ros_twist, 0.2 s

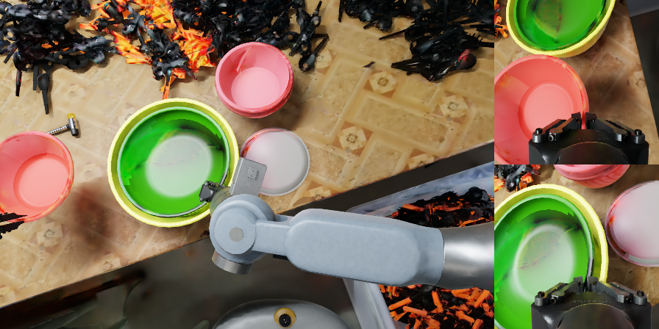R 479 149 98, 37 29 -88, -22 -90 -38, 6. L 398 518 187, 31 -21 -93, -95 -17 -28, 7. Camera 328 25 865, 25 7 -96, 1 -100 -7

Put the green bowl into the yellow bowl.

right_twist: {linear: {x: 0.003, y: 0.007, z: 0.007}, angular: {x: 0.00, y: 0.00, z: 0.00}}
right_gripper: {position: 0.020}
left_twist: {linear: {x: 0.000, y: 0.000, z: 0.000}, angular: {x: 0.00, y: 0.00, z: 0.00}}
left_gripper: {position: 0.000}
